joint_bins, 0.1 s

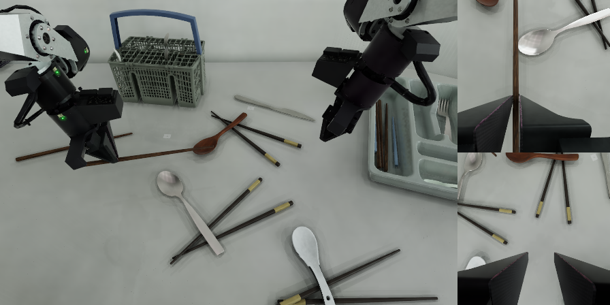R joints 12 114 95 -59 -11 -43, 409 -175 129, 15 21 -97, 84 -55 1, 32. L joints -4 118 89 -58 15 76, 400 218 77, 3 -26 -97, -99 -17 1, 5. Camera 28 -1 467, 70 0 -72, 0 -100 0

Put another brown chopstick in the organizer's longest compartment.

135 131 135 121 126 113 93 115 129 132 127 127 120 0
